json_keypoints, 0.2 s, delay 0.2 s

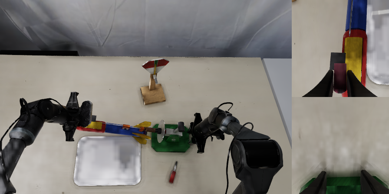R 300 -242 17, 1 24 -97, -100 5 0, 40. L 323 181 167, 29 -34 -89, -94 5 -33, 14. Camera -4 -3 926, 48 -5 -88, -2 -100 4
{"right": {"points": [297.9, -270.9, 133.3, 329.4, -243.8, 16.9, 269.7, -240.8, 16.8]}, "left": {"points": [288.1, 222.2, 274.5, 306.8, 182.0, 161.8, 338.9, 180.2, 172.8]}}

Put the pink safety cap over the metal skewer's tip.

{"right": {"points": [297.9, -270.9, 133.4, 329.5, -243.8, 16.9, 269.5, -240.8, 16.8]}, "left": {"points": [284.6, 207.9, 265.6, 310.0, 168.8, 154.6, 328.6, 166.5, 161.4]}}
